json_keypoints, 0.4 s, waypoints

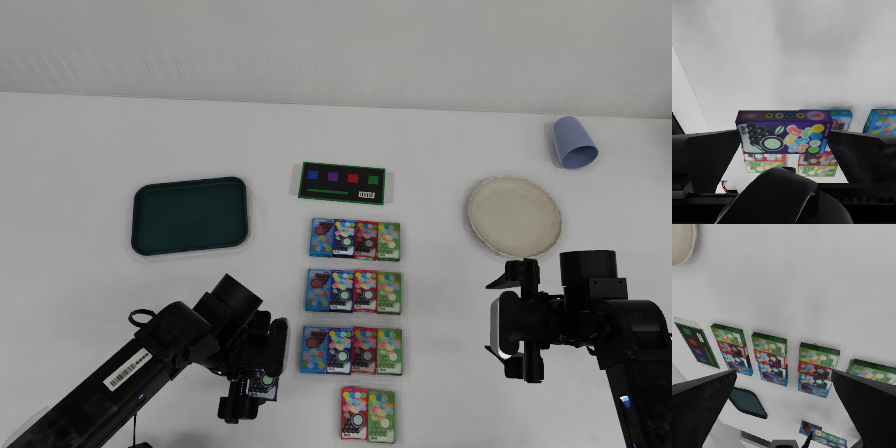R 254 -226 167, 30 41 -86, -95 2 -32, 88. L 168 129 102, -2 -35 -94, 100 -2 -2, 81. Camera 18 18 883, 48 1 -88, 4 -100 1
{"right": {"points": [218.5, -275.4, 270.0, 305.1, -227.1, 183.7, 203.1, -224.4, 149.8]}, "left": {"points": [170.8, 171.6, 214.7, 218.6, 128.0, 101.6, 117.5, 130.5, 103.2]}}

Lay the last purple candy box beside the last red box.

{"right": {"points": [222.0, -284.4, 275.4, 312.1, -243.0, 188.8, 210.7, -242.5, 151.1]}, "left": {"points": [142.9, 120.3, 190.6, 191.5, 75.6, 79.5, 95.4, 75.6, 79.0]}}
